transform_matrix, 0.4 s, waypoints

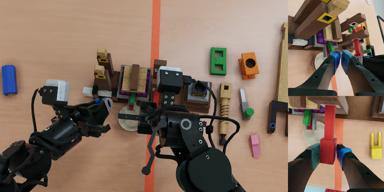R 248 -12 105, 35 18 -92, -2 -98 -20, 18. L 261 85 137, 67 -61 -42, -23 -71 66, 0. Camera 44 4 914, 29 1 -96, 3 -100 0
right matrix: 0.936 -0.019 0.352 0.248 -0.090 -0.979 0.185 -0.012 0.341 -0.205 -0.917 0.105; gripper: 0.018
left matrix: 0.706 -0.229 0.670 0.261 0.347 -0.712 -0.610 0.085 0.617 0.663 -0.424 0.137; gripper: 0.000

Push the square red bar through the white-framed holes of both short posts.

right matrix: 0.935 -0.019 0.354 0.248 -0.090 -0.979 0.184 -0.012 0.342 -0.204 -0.917 0.105; gripper: 0.016
left matrix: 0.770 0.197 0.606 0.277 0.568 -0.644 -0.513 0.081 0.289 0.740 -0.608 0.110
